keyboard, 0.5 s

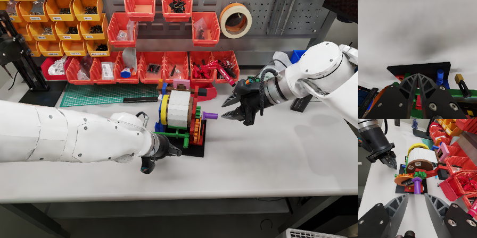R 151 487 473, -61 74 29, 14 -26 95, 34. L -34 618 420, 31 83 46, -91 11 40, 0. Camera 672, 0 74 67, 100 0 0

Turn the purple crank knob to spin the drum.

R> x1
